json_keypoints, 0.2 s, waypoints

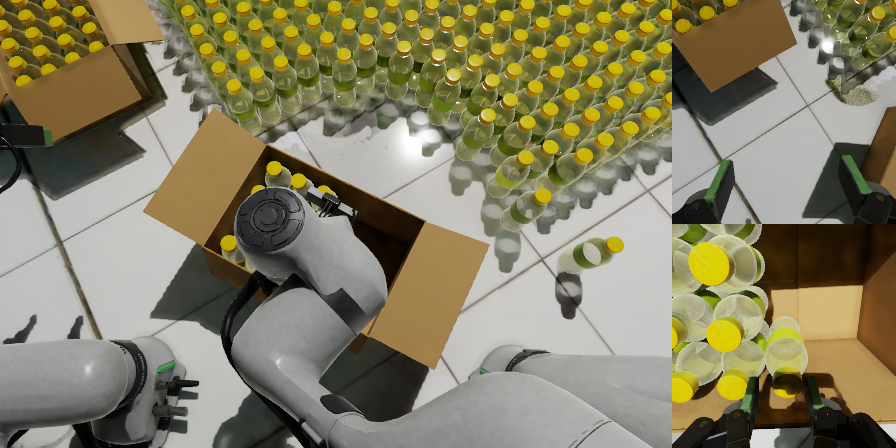R 174 32 196, 0 1 -100, -47 -88 0, 45. L 343 445 370, 44 -2 -90, 3 -100 4, 90. Camera 57 -47 925, 28 3 -96, 2 -100 -3
{"right": {"points": [174.2, 31.3, 316.0, 189.2, 60.9, 196.1, 158.7, 3.1, 195.9]}, "left": {"points": [290.4, 447.7, 477.7, 345.1, 390.4, 372.1, 341.3, 500.5, 367.9]}}

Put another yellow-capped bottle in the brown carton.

{"right": {"points": [204.8, -9.5, 364.3, 218.3, 19.5, 244.1, 189.0, -39.0, 244.5]}}
